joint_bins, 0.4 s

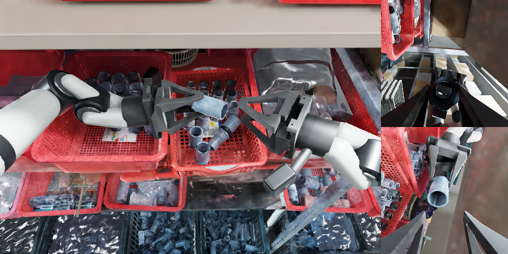R joints -64 73 -68 -133 -33 -5 6, 418 -10 251, 54 82 -17, -11 27 96, 49. L joints -75 42 -77 -61 132 73 -60, 460 69 225, 5 -99 11, 12 12 99, 35. Camera 139 92 600, 58 -2 -81, -2 -100 1

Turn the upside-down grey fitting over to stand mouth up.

128 128 127 127 126 130 128 141 129 128 129 128 127 128 128 0
